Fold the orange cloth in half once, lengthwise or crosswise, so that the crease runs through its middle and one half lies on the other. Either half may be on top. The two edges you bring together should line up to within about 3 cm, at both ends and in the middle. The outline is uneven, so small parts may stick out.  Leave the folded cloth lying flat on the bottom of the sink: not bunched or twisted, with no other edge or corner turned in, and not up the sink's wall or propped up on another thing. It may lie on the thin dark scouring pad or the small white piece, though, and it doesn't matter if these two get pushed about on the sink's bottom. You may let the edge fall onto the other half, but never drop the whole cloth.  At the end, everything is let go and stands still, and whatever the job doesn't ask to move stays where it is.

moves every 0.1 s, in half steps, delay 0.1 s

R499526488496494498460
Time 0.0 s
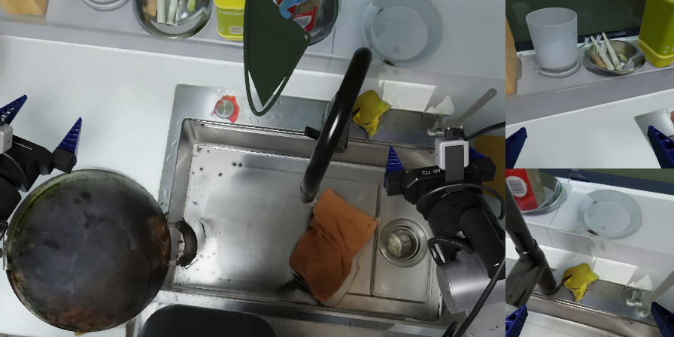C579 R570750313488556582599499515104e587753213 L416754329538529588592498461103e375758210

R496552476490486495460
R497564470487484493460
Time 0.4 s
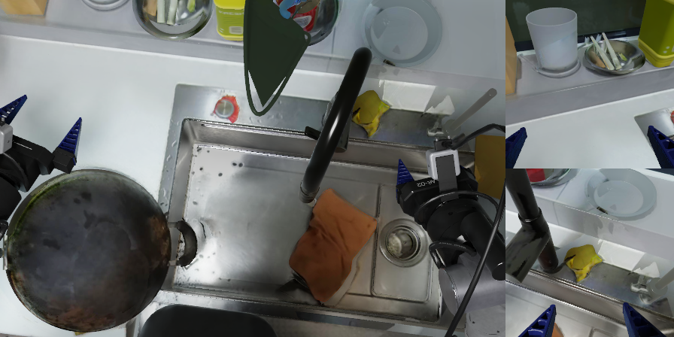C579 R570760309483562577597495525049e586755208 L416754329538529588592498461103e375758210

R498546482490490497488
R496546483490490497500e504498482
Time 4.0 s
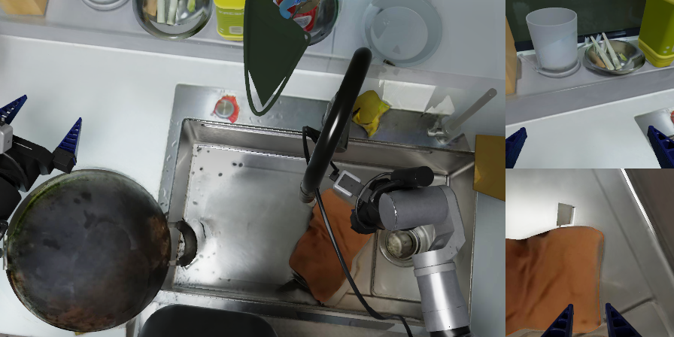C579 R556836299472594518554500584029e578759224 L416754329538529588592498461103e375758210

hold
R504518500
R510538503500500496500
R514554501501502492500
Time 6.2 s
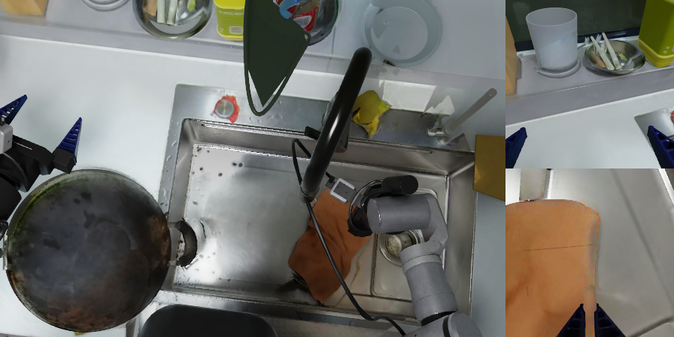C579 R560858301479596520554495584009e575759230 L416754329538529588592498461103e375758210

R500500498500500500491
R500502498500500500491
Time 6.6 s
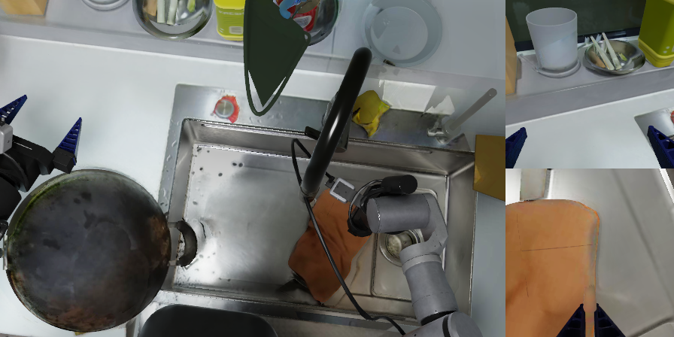C579 R560858300479596519554495584009e575759230 L416754329538529588592498461103e375758210

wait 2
R498484498
R498466496
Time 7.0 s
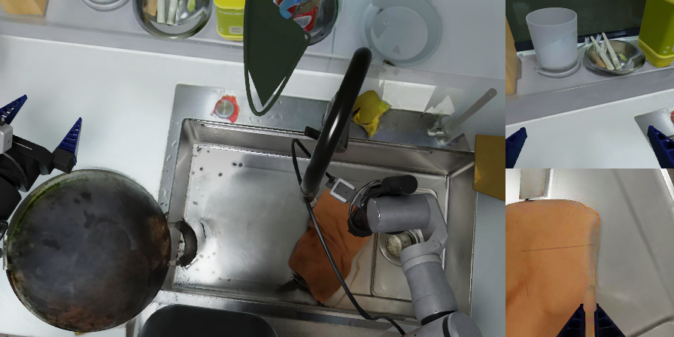C579 R559858300479596519554495584009e575759229 L416754329538529588592498461103e375758210

R495440489
R490420483
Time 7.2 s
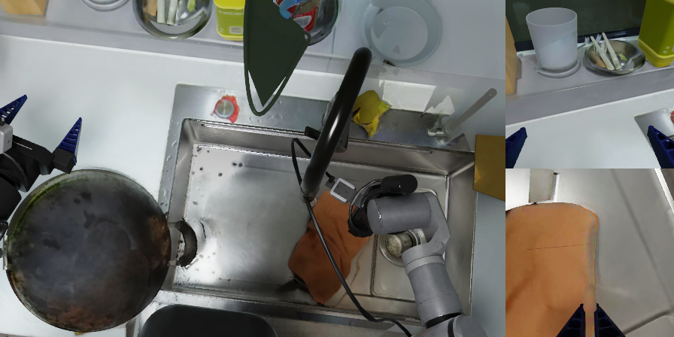C579 R559853299479596519554495584009e578757228 L416754329538529588592498461103e375758210

R479418474500500502491
R472424463498500504491
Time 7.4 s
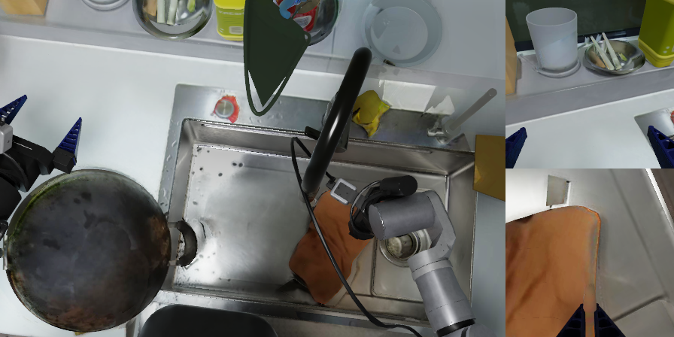C579 R558845297479596518554496584009e582755225 L416754329538529588592498461103e375758210

R465436450496498504491
R462444444
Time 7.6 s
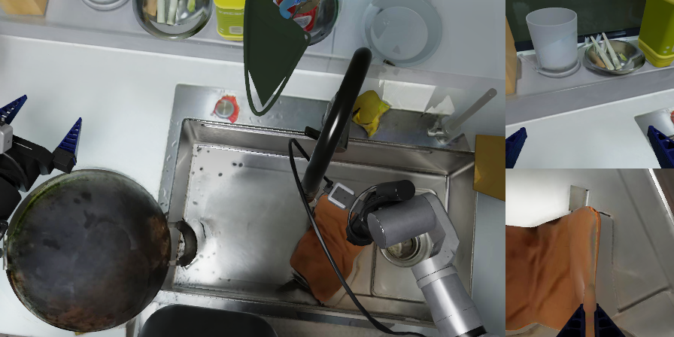C579 R555838292478596517555498584009e585752221 L416754329538529588592498461103e375758210

R460462442498498504491
R462476442496498504491
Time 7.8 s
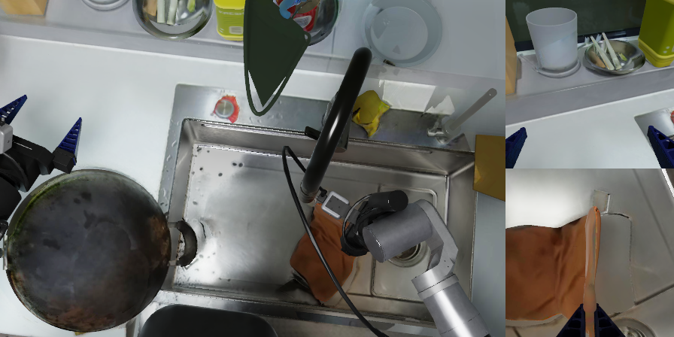C579 R551833286477596516554499584009e588751218 L416754329538529588592498461103e375758210

R470486455
R470492455496500502491
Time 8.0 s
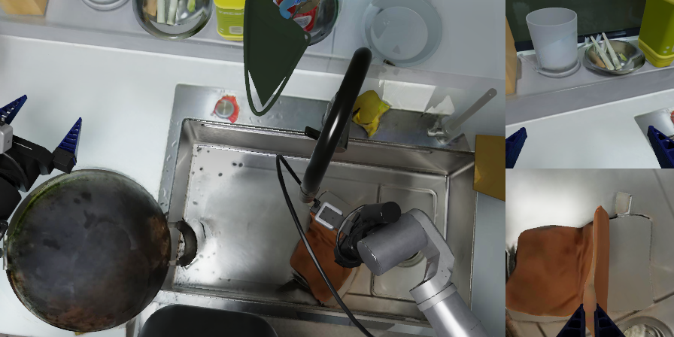C579 R547831280476596514554501584009e589750215 L416754329538529588592498461103e375758210

R465496444494500503491
R471498451496498504491
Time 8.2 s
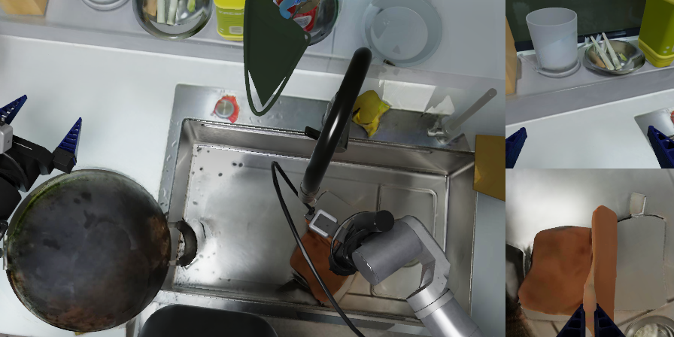C579 R543830276475596512554503584009e589751213 L416754329538529588592498461103e375758210

R473512453496500504491
R473524451494500503491
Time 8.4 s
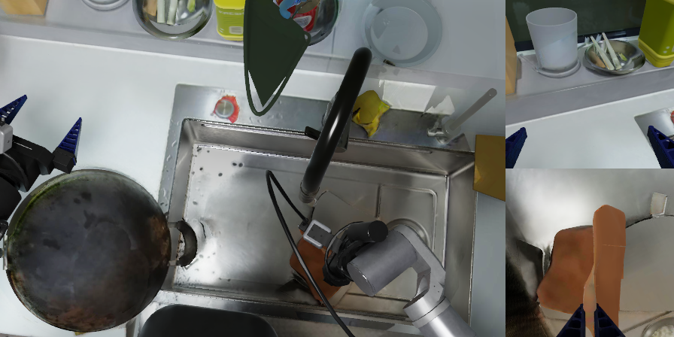C579 R541830271474596511554505584009e589751210 L416754329538529588592498461103e375758210

R472524455491500505491
R483526472494500503491
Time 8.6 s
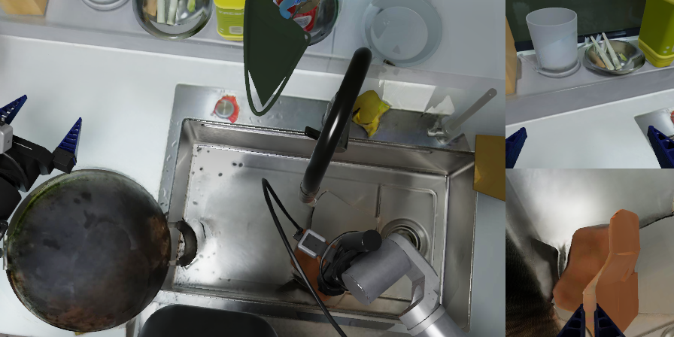C579 R538833266472596508553508584009e589752208 L416754329538529588592498461103e375758210

R488530483
R491528485496502502491
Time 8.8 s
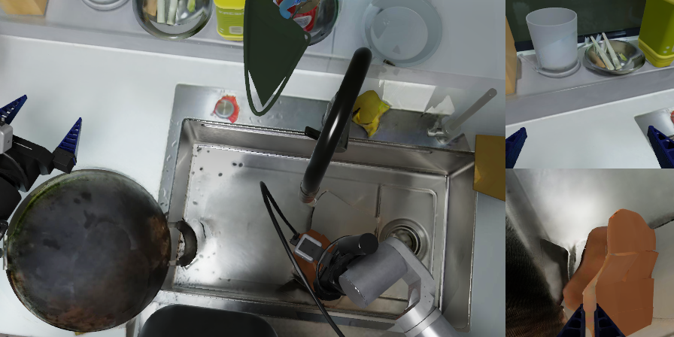C579 R536836263471596507553510584009e588753207 L416754329538529588592498461103e375758210

R493522487
R497512494
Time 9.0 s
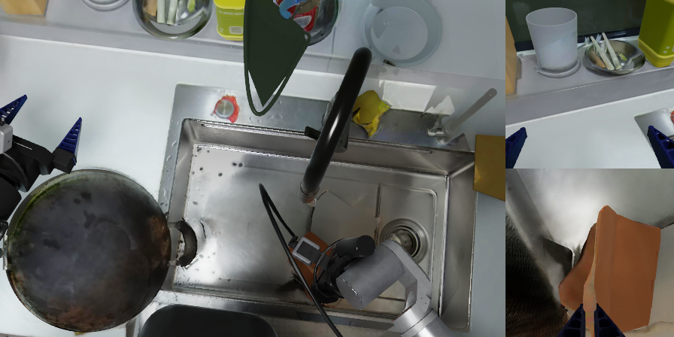C579 R535838262471595506554512584009e587755207 L416754329538529588592498461103e375758210

R499512494498500502491
R498512498
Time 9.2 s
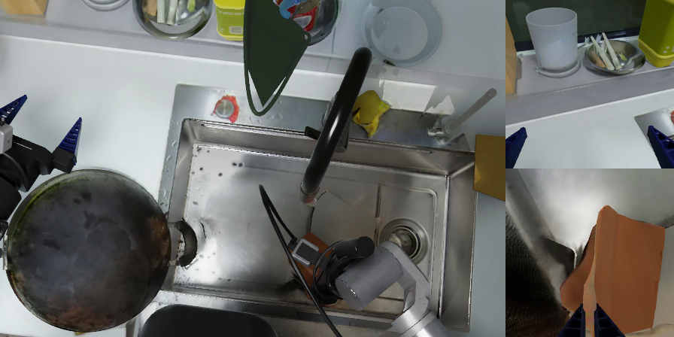C579 R535840261470595505554512583009e586755206 L416754329538529588592498461103e375758210

R498512498
R498512498498500502491
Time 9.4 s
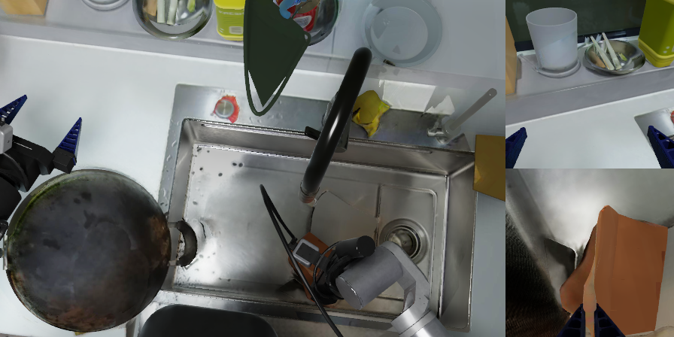C579 R535841261470595504554513583009e586755206 L416754329538529588592498461103e375758210

R498512498
R498510498
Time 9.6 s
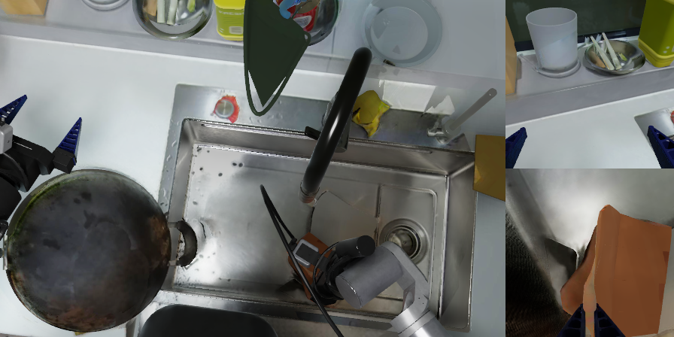C579 R534842261469595503554514583009e586756206 L416754329538529588592498461103e375758210

R498508500
R500504500
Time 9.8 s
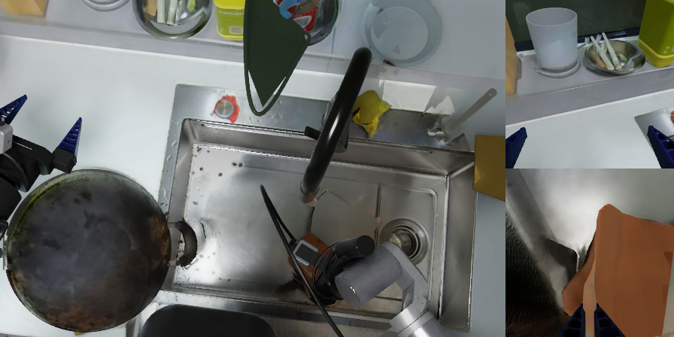C579 R534843260469595503554514583009e585756206 L416754329538529588592498461103e375758210

hold
hold
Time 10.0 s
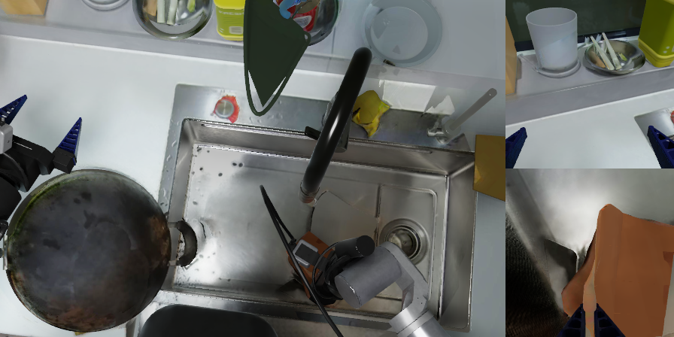C579 R534843261469595504554514583009e585756206 L416754329538529588592498461103e375758210

hold
R500502500500500500514
R500502500500500500511
R500500498500500500508
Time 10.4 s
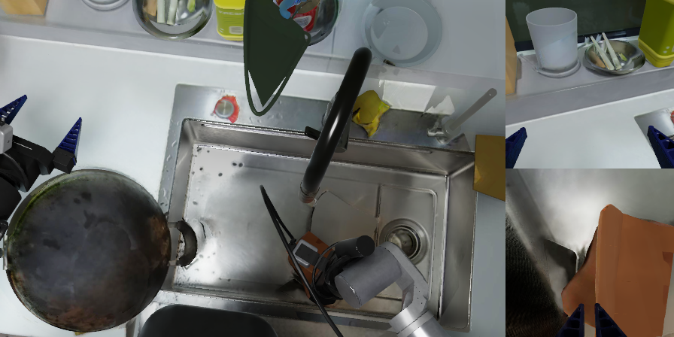C579 R534844261469595504553514583015e585756206 L416754329538529588592498461103e375758210

R502500498
hold
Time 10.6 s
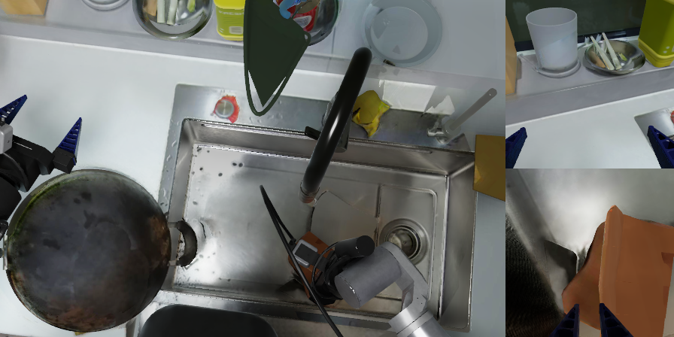C579 R534844261469595504553514583019e585757206 L416754329538529588592498461103e375758210

hold
R493502487487500509500
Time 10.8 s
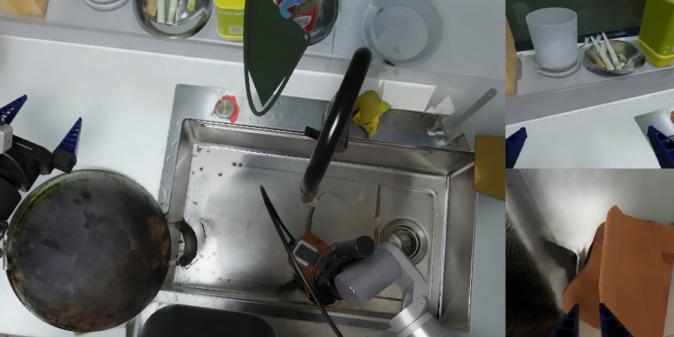C579 R534844261469595504553514583019e585757207 L416754329538529588592498461103e375758210

R487504475474500515500
R488506477472502515500
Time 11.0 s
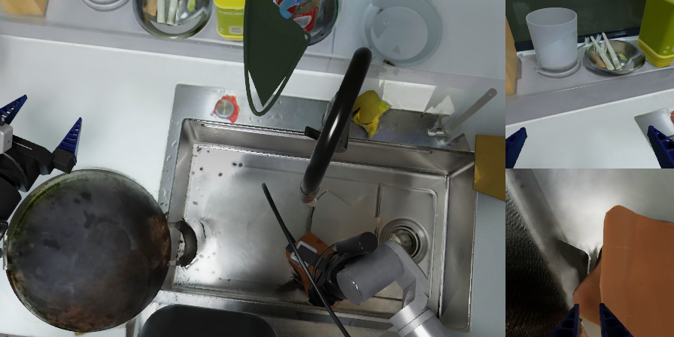C579 R532844258464593497552523582019e585757208 L416754329538529588592498461103e375758210

R484502478474500517500
R497480494487500509500
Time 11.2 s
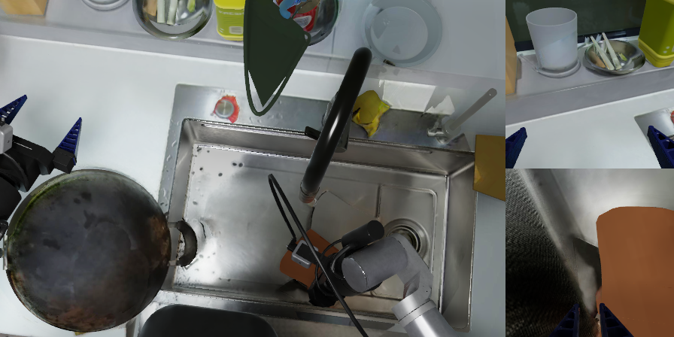C579 R531844254458590487550535579019e584757210 L416754329538529588592498461103e375758210

R511460509
R528436519509500495505
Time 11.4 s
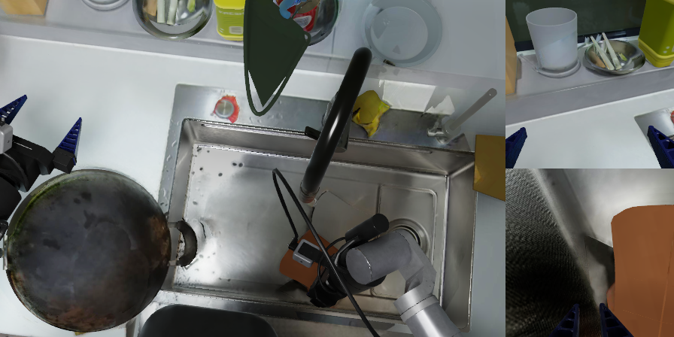C579 R531842254457589484550539578019e584757212 L416754329538529588592498461103e375758210

R542422524513500491505
R556424526517500490513
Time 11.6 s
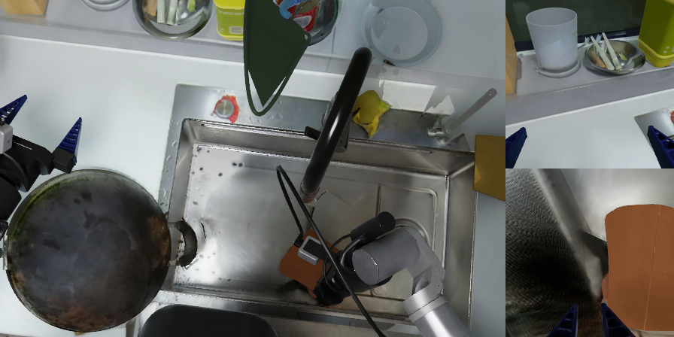C579 R534835256459590487551535579022e588753211 L416754329538529588592498461103e375758210

R564432527519500490511
R570438527521500488515
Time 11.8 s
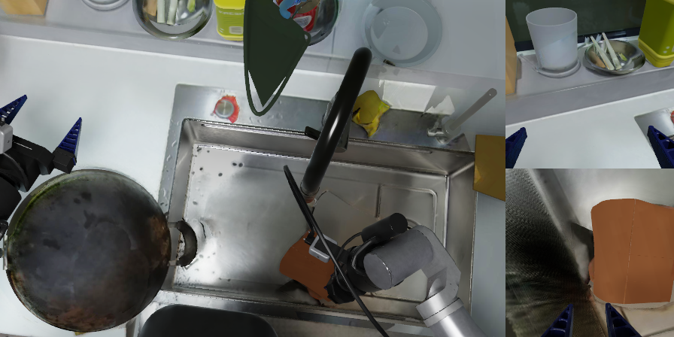C579 R541828258462592492552528581031e592747209 L416754329538529588592498461103e375758210

R571442529524500486510
R541466516513500493505
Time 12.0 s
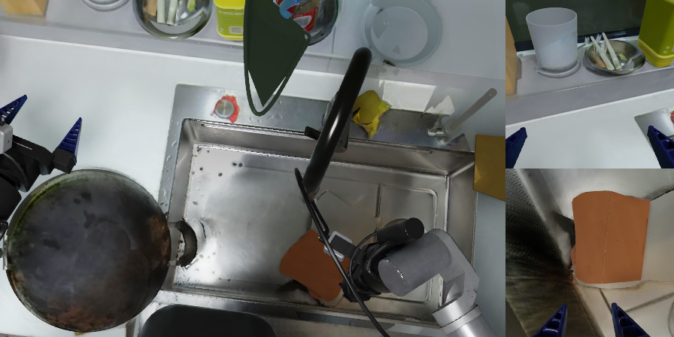C579 R549822261467594500553519583040e596741206 L416754329538529588592498461103e375758210

R510490505e501500494
Re496510498
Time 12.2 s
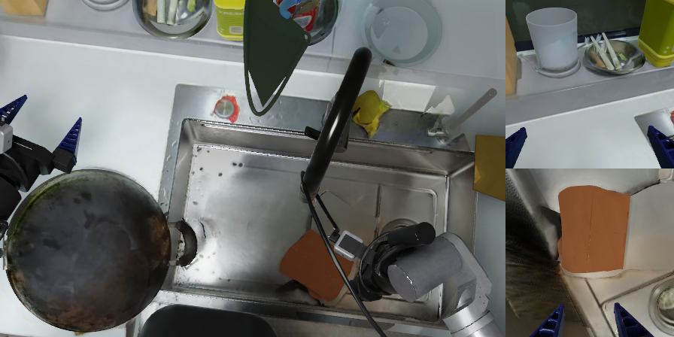C579 R552819262469595503553515583043e597738204 L416754329538529588592498461103e375758210

hold
hold
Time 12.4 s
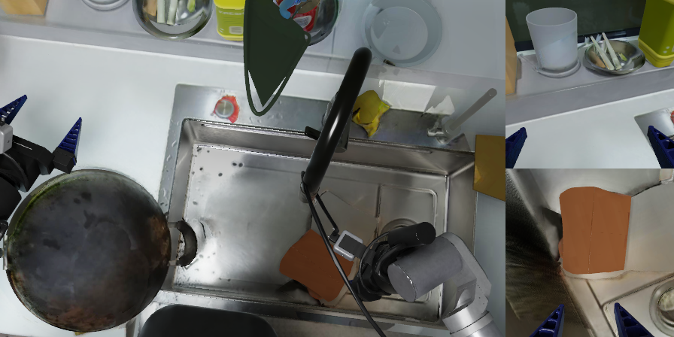C579 R552819262468595503553515583043e597739204 L416754329538529588592498461103e375758210

hold
hold
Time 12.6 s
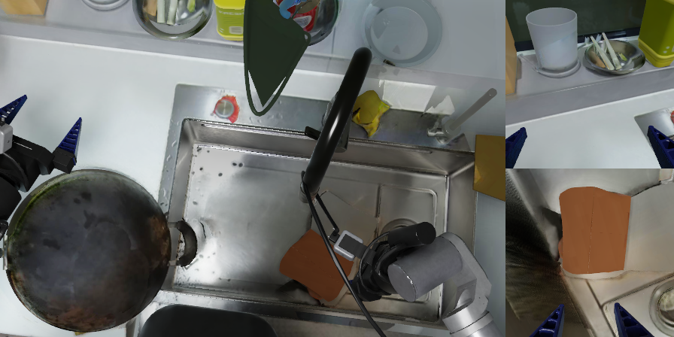C579 R552819262468595503553515583043e597739204 L416754329538529588592498461103e375758210

hold
hold
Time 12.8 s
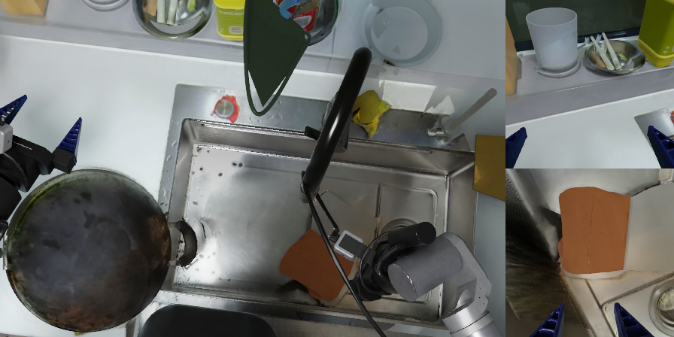C579 R552819263468595503553515583043e597739204 L416754329538529588592498461103e375758210

hold
hold
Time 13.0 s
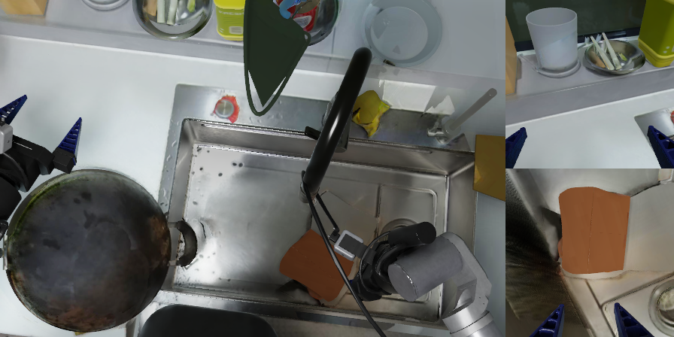C579 R552819263468595503553515583043e597739204 L416754329538529588592498461103e375758210

hold
hold
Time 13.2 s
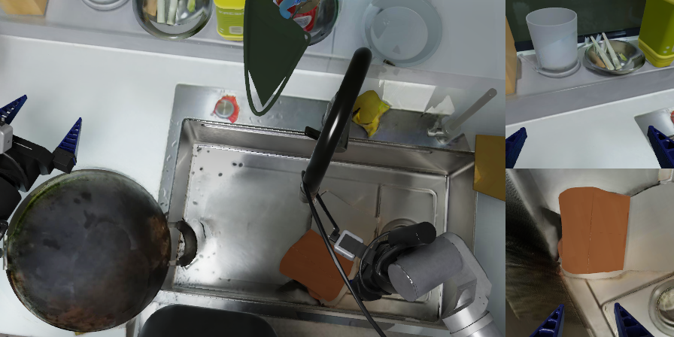C579 R552819263468595503553515583043e597739204 L416754329538529588592498461103e375758210

hold
hold
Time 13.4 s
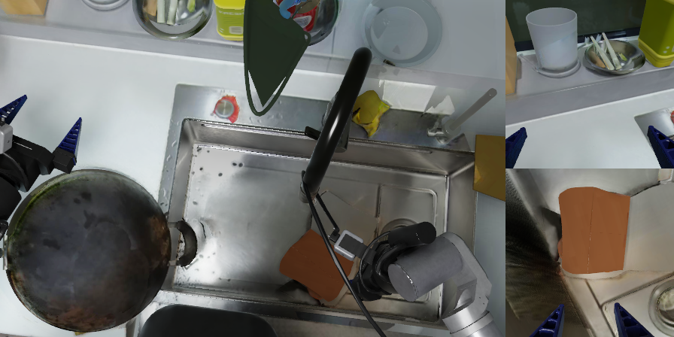C579 R552819263468595503554515583043e597739204 L416754329538529588592498461103e375758210

hold
hold
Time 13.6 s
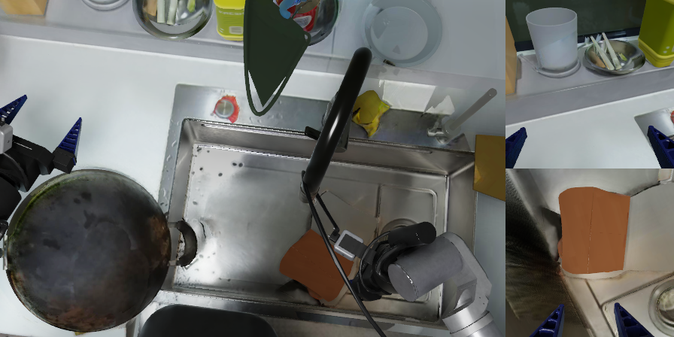C579 R552819263468595503554515583043e597739204 L416754329538529588592498461103e375758210

done
